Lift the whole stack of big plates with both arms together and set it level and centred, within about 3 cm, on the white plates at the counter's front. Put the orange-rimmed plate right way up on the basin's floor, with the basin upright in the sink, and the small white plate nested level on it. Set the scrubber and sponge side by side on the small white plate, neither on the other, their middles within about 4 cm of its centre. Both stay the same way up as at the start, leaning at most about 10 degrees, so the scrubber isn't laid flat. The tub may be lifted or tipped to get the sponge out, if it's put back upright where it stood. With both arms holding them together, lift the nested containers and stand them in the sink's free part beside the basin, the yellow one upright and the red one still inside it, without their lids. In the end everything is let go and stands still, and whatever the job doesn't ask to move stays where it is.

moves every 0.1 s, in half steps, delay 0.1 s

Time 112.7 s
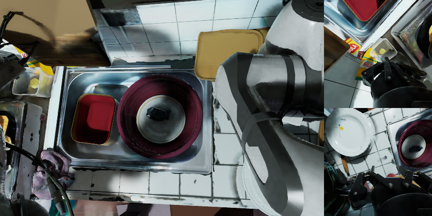C574 R543660293495599487406500535089e541544192 L350661324481597512427494432000e427570219

L502498496
hold
hold
L498500504
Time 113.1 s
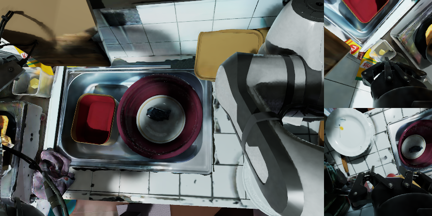C574 R543660293495599487406500535089e541544192 L351661323481597512427495431000e426569218

L498500504
L498500504
L498500504
L498500504
L498500504
L498500504
L492528510492498488521
L486556519484498477521
L479578526480496467535
L472588533479496466525
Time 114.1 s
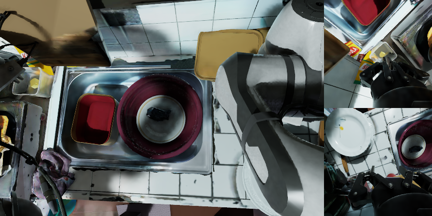C574 R543660293495599487406500535089e541544192 L351665322487599507428496431017e423570220

L478584532486498476516
L490582531494500487507
L502580525498502494500
L511580519
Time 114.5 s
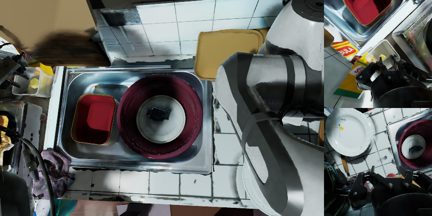C574 R543660293495599487406500535089e541544192 L347676324499600499430499429038e413576229

L507578517
L497578517
L491578518
L488578518506504501500
